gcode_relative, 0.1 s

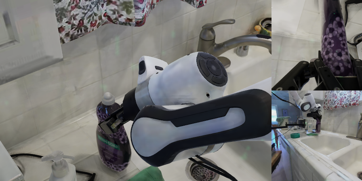R 565 491 174, 43 51 -75, -73 69 4, 42. Camera -41 519 820, 73 -11 -67, -15 -99 0

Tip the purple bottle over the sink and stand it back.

G91 G1 X0.0 Y0.3 Z0.4 A-0.2 B-0.1 C0.1 S3.3
